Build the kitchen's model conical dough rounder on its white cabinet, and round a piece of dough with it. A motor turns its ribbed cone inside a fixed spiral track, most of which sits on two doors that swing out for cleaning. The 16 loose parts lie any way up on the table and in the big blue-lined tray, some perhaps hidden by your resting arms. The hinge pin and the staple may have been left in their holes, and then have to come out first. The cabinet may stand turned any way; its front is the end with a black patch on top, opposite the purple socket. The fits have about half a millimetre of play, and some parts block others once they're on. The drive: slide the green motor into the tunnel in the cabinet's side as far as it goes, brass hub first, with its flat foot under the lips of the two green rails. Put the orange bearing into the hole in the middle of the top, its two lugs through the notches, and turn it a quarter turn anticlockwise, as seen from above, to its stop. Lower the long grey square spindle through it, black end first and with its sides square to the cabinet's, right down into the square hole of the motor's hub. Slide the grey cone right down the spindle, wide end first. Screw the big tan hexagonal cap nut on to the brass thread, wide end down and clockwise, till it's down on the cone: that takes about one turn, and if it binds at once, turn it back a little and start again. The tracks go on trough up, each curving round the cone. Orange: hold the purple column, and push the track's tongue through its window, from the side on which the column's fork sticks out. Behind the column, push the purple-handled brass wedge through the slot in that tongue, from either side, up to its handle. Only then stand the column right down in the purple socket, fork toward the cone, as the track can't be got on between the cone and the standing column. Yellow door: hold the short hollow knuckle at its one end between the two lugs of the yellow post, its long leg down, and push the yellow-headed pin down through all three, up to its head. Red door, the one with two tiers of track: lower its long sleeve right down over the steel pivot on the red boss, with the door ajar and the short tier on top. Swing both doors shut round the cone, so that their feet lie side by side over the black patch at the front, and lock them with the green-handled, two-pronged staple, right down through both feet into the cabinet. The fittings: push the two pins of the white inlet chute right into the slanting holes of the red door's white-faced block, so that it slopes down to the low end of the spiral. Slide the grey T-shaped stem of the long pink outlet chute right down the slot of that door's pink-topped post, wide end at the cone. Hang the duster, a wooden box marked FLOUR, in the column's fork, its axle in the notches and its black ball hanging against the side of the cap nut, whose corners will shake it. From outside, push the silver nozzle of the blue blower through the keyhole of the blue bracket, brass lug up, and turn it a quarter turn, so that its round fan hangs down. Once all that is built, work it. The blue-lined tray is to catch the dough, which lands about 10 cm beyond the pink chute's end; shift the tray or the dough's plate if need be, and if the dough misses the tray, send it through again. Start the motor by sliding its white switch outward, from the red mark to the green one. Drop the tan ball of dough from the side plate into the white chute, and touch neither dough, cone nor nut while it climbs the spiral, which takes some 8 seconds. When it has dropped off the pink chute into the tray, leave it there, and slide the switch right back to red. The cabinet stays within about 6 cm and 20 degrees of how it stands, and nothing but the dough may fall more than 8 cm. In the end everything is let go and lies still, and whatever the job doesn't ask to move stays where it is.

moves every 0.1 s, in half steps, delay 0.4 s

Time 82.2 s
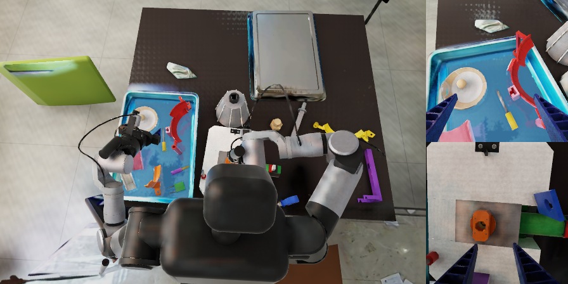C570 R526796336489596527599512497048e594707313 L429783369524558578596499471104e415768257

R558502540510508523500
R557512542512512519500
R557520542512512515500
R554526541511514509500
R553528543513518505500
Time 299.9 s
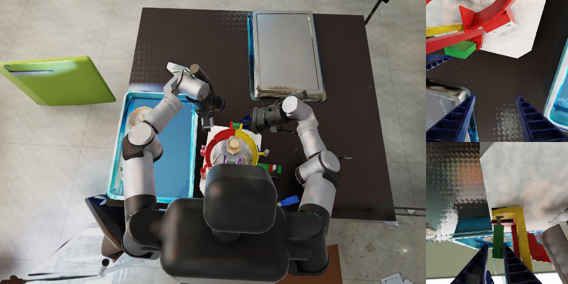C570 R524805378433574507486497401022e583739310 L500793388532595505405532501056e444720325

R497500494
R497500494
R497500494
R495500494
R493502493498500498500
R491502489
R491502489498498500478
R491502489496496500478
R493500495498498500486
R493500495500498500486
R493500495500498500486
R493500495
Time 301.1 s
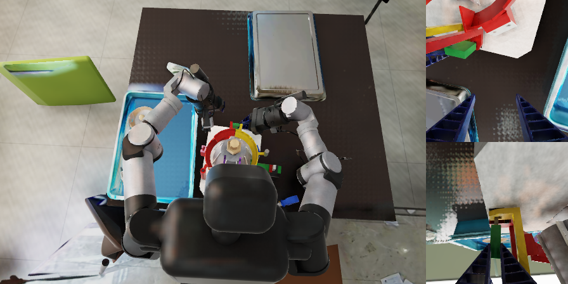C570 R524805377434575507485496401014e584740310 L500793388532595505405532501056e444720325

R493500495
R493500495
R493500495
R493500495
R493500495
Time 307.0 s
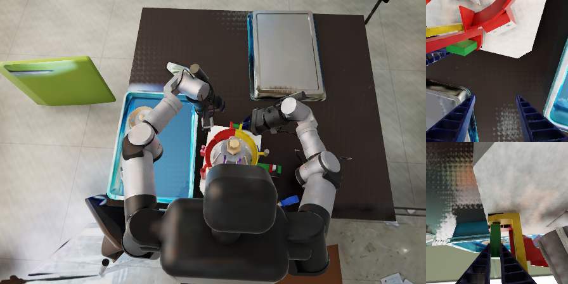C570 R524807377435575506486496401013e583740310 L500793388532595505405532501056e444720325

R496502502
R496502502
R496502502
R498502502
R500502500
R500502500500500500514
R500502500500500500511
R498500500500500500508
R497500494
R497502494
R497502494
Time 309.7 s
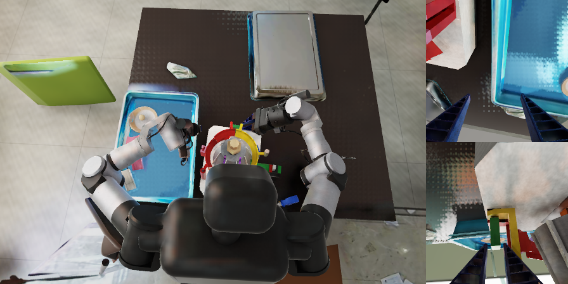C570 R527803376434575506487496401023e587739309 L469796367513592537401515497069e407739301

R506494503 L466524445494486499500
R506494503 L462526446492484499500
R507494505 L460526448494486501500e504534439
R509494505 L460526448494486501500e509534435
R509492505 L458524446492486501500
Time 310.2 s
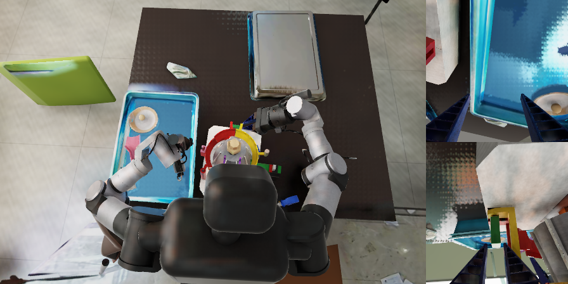C570 R528802376434575506487496401023e588738309 L460802353508593535403514483069e407754285

R509492505 L456524448492488503500
R506492503 L455524450492488505500e516524438
R506494503 L455522450492488503500e527532433
R507494505 L455520450492488501500
R507494505 L449518453492490505500
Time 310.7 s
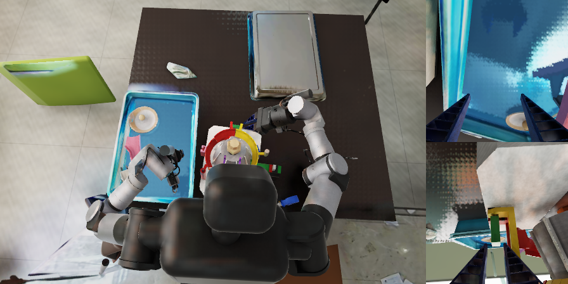C570 R529801375434575506487496401023e589738309 L449808339503595530405512470069e407761270

R507492505 L447516455495492507500e508504445
R507492505 L447514455495494507500e514508442
R507492505 L445512455495492507500
R509492505 L442508460497494508500
R509492505 L440504464497498508500
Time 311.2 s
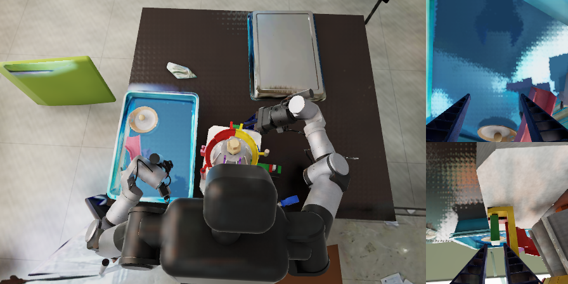C570 R530801375434575506486496401023e589738308 L438813328497597524408507460069e408763257

R507492505 L440504468497500508500e495484454
R504494504 L464502482e503494470
R504494504 L468502485500498504500
R507494505 L462500486503502506500
R507494505 L462500484501502506500
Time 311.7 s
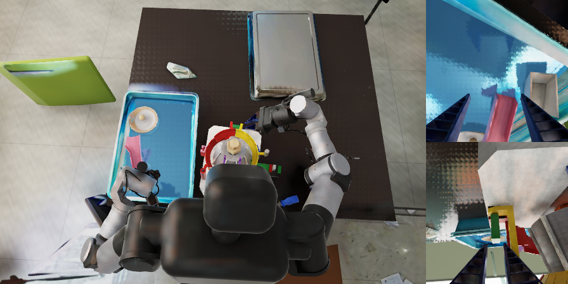C570 R531800375434575506486496401023e590737308 L422816317489598519410499457069e407761242

R505496506 L481500490
R505494506 L487500495500500502500
R507494505 L483502494500502504500
R507494505 L485502495
R505494506 L485502495
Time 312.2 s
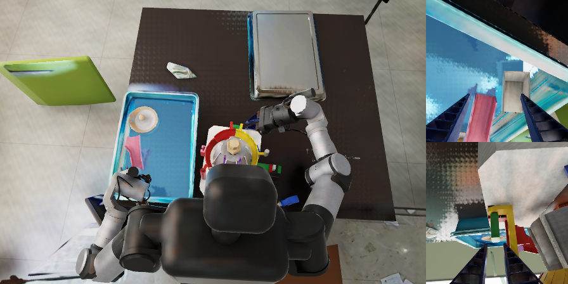C570 R531799375434575506487496401023e591737308 L413816313485597520410495457069e406758235

R505492506 L486500497502500502500
R507492505 L485502495500500504500
R505494506 L492502497
R505494506 L492502497e489488495
R505494506 L487502495500502502500e489484491
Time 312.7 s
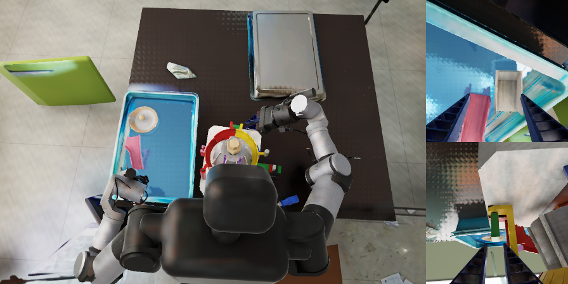C570 R531799375434575506486496401023e591737308 L410817312483596521410494458069e405756233

R505494506 L487502495
R505494506 L489502495
R505494506 L494502499
R502496504
hold
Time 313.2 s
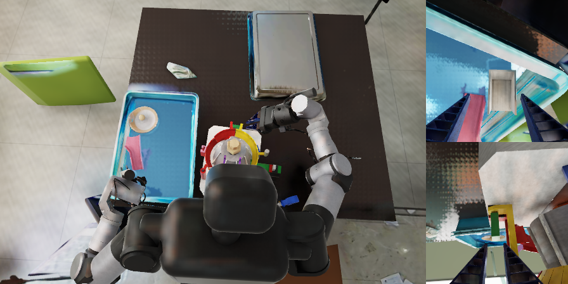C570 R532799375434575506486496401023e591737308 L408817312482596521409492458069e404754232

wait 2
L496508500502504500500
L494518501504506500500
L490528497504504500500
L488532497504506500500
L490530499
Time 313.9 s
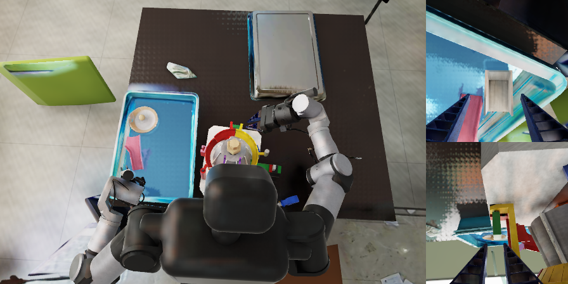C570 R532798376434575507486496401023e591737308 L407817312482596522409492459069e404753231

L492526501
L496520504
L498516502
L498514502
L498508502
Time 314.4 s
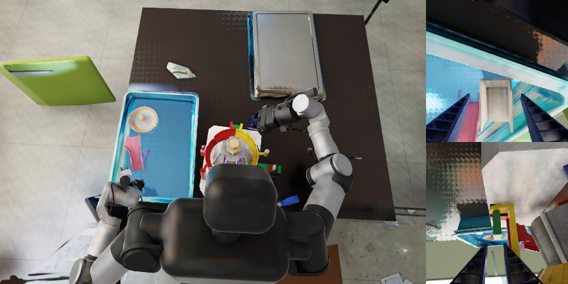C570 R532798376434575507486496401023e591737308 L404823312483595526407494463069e405752227

L498506502
L498508502
L498512502e512510499
L498512502e512512501
L498506502500500500460
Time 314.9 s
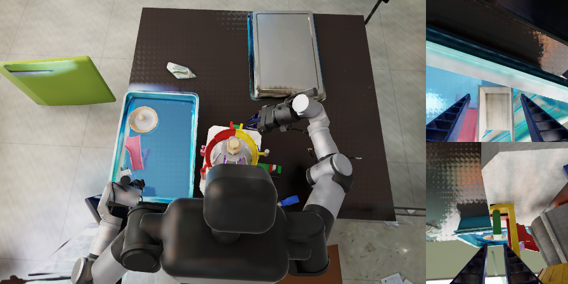C570 R532798376434575507486496401023e591737308 L404827313483595526407494463069e406754228

L498500500500500500460
L500500500500500500460
L500500500500500500460
L500500500500500500460
L500500500500500500460
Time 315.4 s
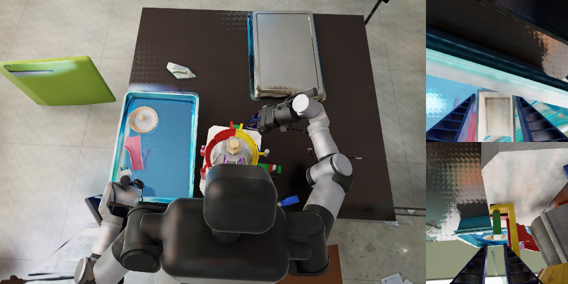C570 R532798376434575507486496401023e591737308 L404829314483595526407494463050e407755228

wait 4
L500480500
L500462500
L507442505500506502490
L519432510500512504490
L534428523501524506490e483496526
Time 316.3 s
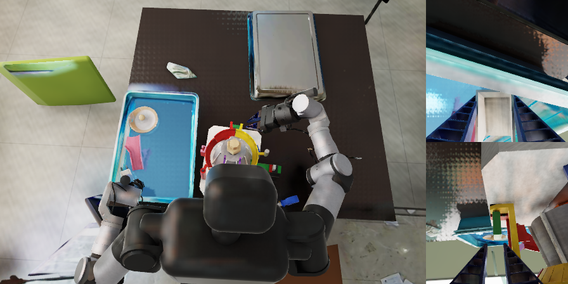C570 R532798376434575507486496401023e591737308 L404829314484595525407494463045e407755229

L545430532501534508490e476496541
L546432535501538508490
L546438534501538508490
L542444536501536510490
L542448536501538510490
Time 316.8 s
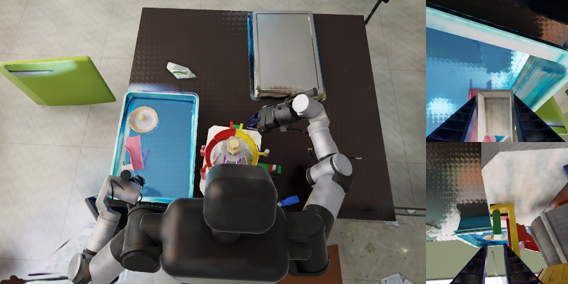C570 R532798376434575507486496401023e591737308 L408815315484595526404491473045e403753231

L540450536503538508490e462460562
L538454536503536508490e460450562
L538458536503536510490
L540460538503538510490
L538464538505536512490
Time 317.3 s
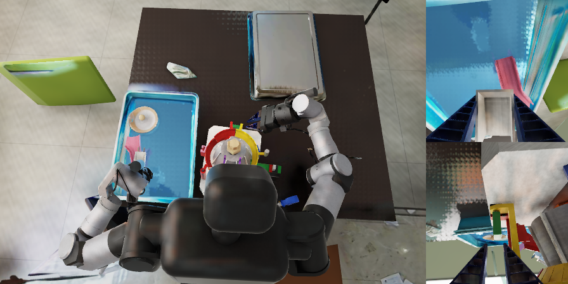C570 R532798376434575507486496401023e591737308 L420799325487594532402483511045e394748248

L536468539505536512490e484452560
L540470538503536512490e486448562
L539472542505534512490
L545476544505536512490
L545478544505536512490
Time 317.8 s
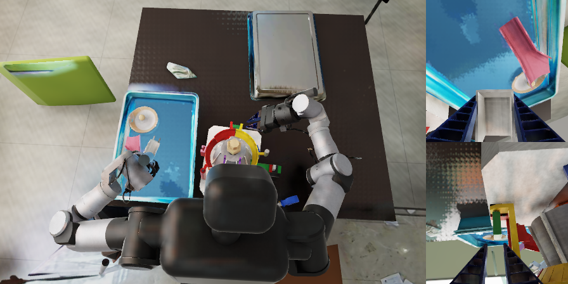C570 R532798376434575507486496401023e591737308 L430788335491592538413474542045e389740264

L545478546505534514490e514478561
L547482545505532514490e519478564
L549484549506534516490
L551486551506534516490
L529492529505518508490
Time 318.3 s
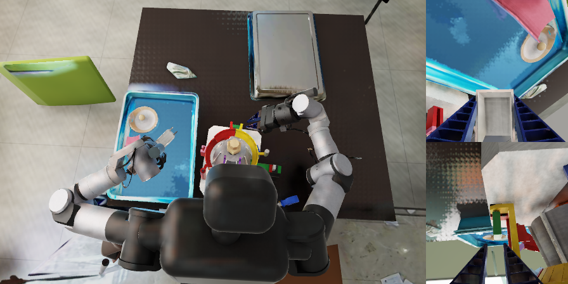C570 R532798376434575507486496401023e591737308 L442782346494589545436463567045e389733279

L527494529503516510490
L541494542504526516490e531486551
L532492533503518510490e518478536
L530496533503518512490
L541498544504526516490
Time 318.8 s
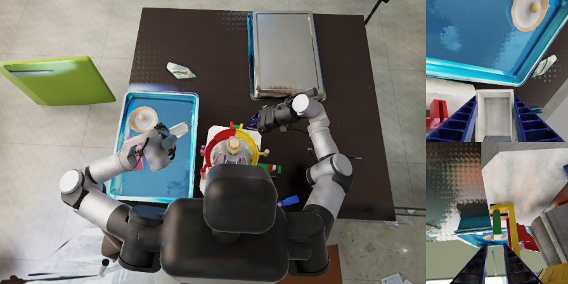C570 R532798376434575507486496401023e591737308 L452779355497587549458454578045e395731291

L529498531503518510490
L530498533501518512490
L543500546502526518490
L530498533503516512490
L527502531501516512490e529482529
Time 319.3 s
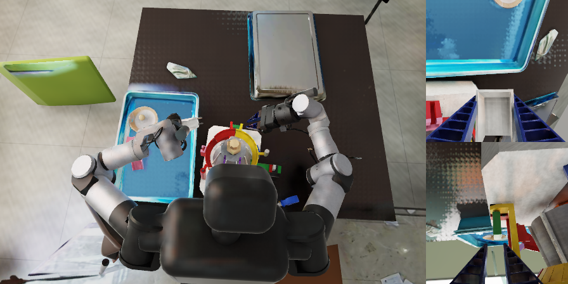C570 R532798376434575507486496401023e591737308 L462778366497585552484448584045e403729303

L541506542500526520490e544480538
L547506547500528522490
L545508546500528522490
L541508544498528524490
L539510542498526524490
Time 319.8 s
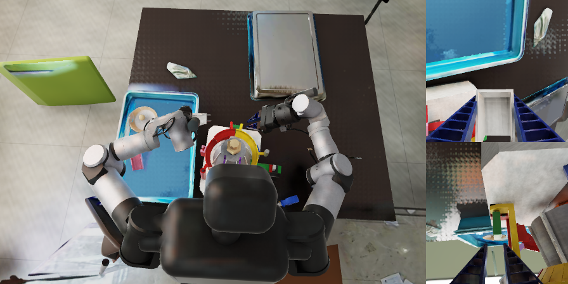C570 R532798376434575507486496401023e591737308 L471778375496584554508447584045e412727311

L536510539496526522490
L534512535494526525490
L531514529494526525490
L529516523494526523490
L522516518494526523490
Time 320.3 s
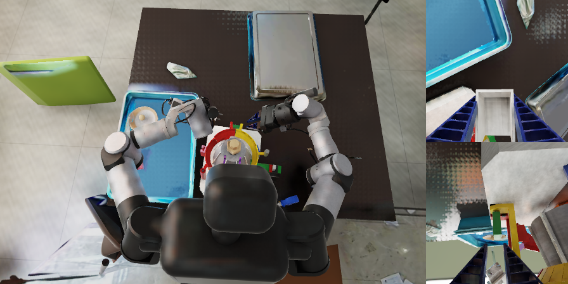C570 R532798376434575507486496401023e591737308 L482781385493584554539452579045e426725319

L522516514493526525490
L517518508491524525490
L515518505493524525490
L508518499493524525490
L505518493490520521490
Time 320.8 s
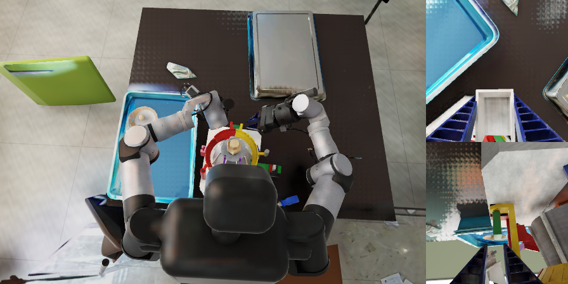C570 R532798376434575507486496401023e591737308 L490785392487585552570471565045e442722324

L499512494493512515490
L497508494495510511490
L497508492495510509490
L497506490497508508490
L499506490497508510490
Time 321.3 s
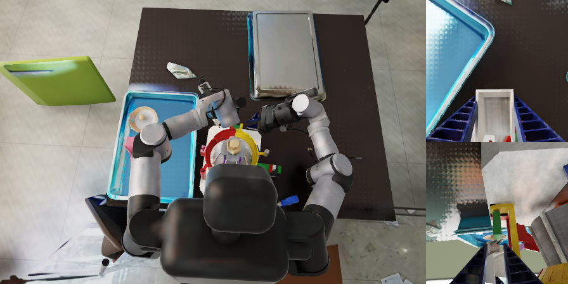C570 R532798376434575507486496401023e591737308 L494789392480585548586491550045e452721325

L501508490495510511490
L499506492495506507490
L496502496
L500500500
hold
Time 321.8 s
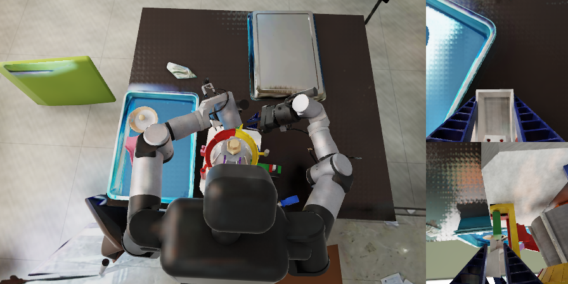C570 R532798376434575507486496401023e591737308 L493792390477585547591502542045e454721325

hold
hold
hold
L500502498
L502504496
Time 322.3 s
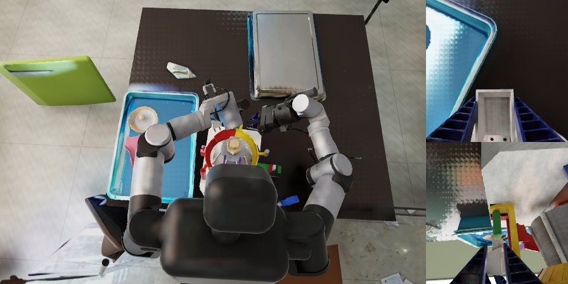C570 R532798376434575507486496401023e591737308 L493792389476586546591504540045e455721325

L503506494498500502490
L503508492
L503506492
L503506490
L503506490
L503504492
L503504492
L503504490
L505506487
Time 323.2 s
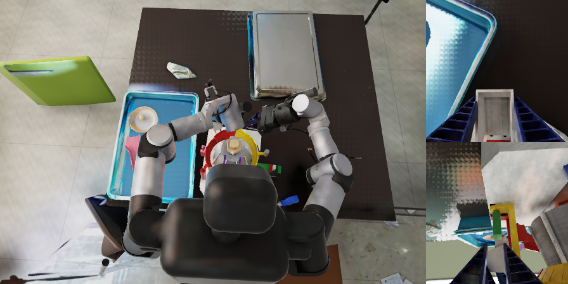C570 R532798376434575507486496401023e591737308 L494793387475586545591505540045e456722324

L505510485
L506512483
L508512481
L508512479
L510514477
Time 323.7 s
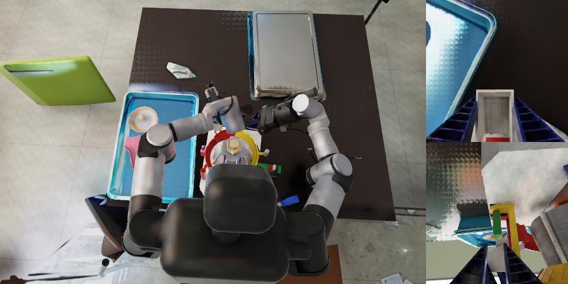C570 R532798376434575507486496401023e591737308 L495793386475585546591505541045e456722324

L510514477
L510514479e500494502
L510516479494502499490e500494502
L507506487
L505502493
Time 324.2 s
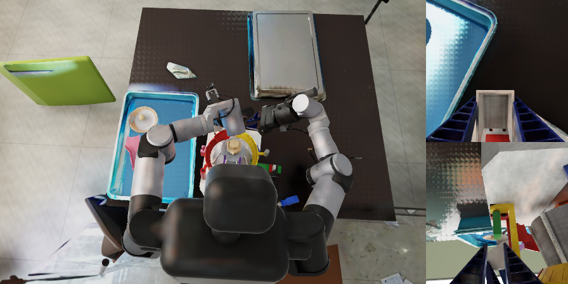C570 R532798376434575507486496401023e591737308 L495793385474585547591505541044e456722324

L505502491
L505502493
L505502493
L505502493
L505502493
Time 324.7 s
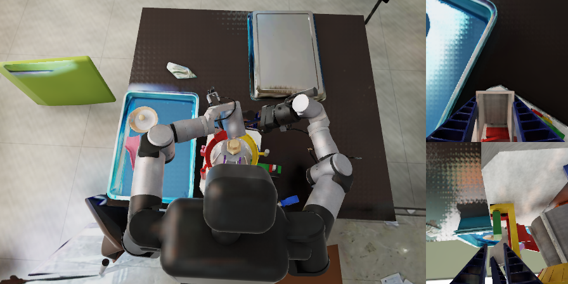C570 R532798376434575507486496401023e591737308 L496795381475586545591506540044e456722324

L505502493
L506504495
L506504495
L506502495
L506502495
L505502493
L505502493
L500500502
L497498510
L494496517
L492492521
L492494517500498498490
L493492513487498489490
L495492513476498480490
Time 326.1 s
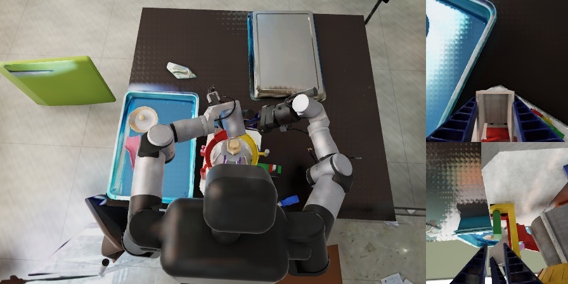C570 R532798376434575507486496401023e591737308 L496795382475586544592506540044e456721324

L492486519476494478490
L493488515474494479490
L495492511485496488490
L497498506
hold
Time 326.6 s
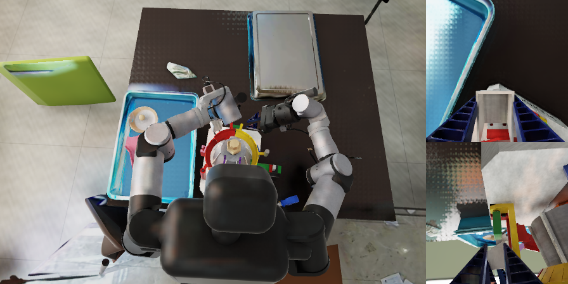C570 R532798376434575507486496401023e591737308 L495794386483593533592503539044e456720325

hold
hold
hold
L502502498
L504504496
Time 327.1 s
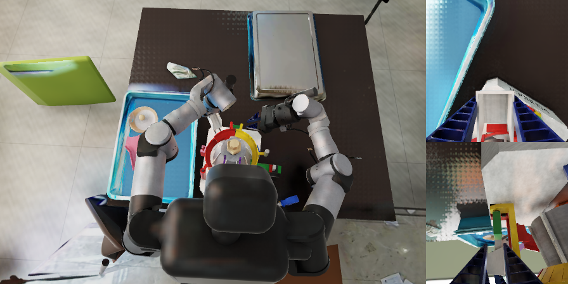C570 R532798376434575507486496401023e591737308 L494793387489596524591500541044e457718325

L503504494
L501504494
L499504494
L499504494
L501502492
L501504492
L503504490
L505504489
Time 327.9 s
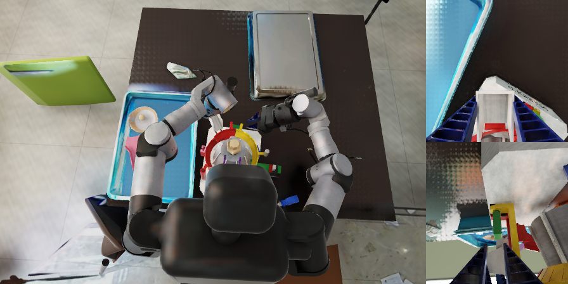C570 R532798376434575507486496401023e591737308 L495793386490596524591499541044e457719325

L505504489
L507504487
L500500500
L500500500
hold
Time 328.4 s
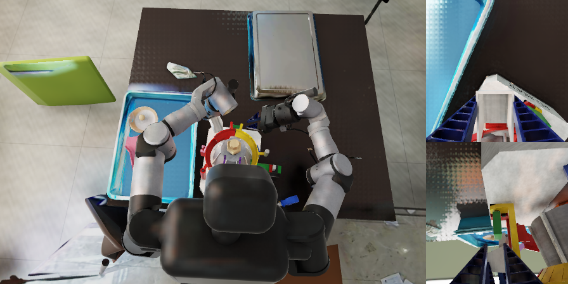C570 R532798376434575507486496401023e591737308 L495794384489596524591500541044e456719325

hold
hold
L502500496
L503502494
L505504489
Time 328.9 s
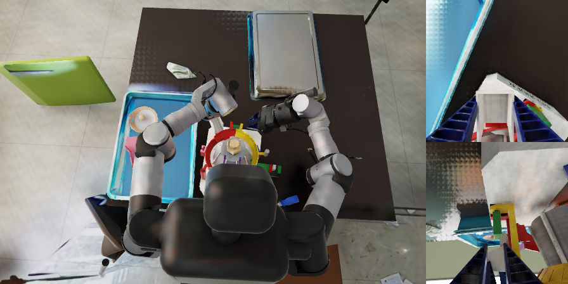C570 R532798376434575507486496401023e591737308 L496794384490596524591500541044e455719325

L507504487
L507506487
L507506487
L507506487
L509508485
L507508489
